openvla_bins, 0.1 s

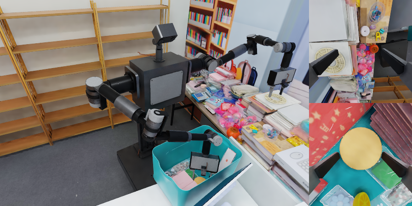R 268 441 1067, -6 95 31, -98 -11 16, 81. L 768 -57 1178, 3 87 49, -95 18 -27, 82. Base. Camera 997, 0 -83 -56

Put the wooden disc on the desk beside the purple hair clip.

128 129 128 128 128 128 241 128 128 128 128 128 128 254 128 128 128
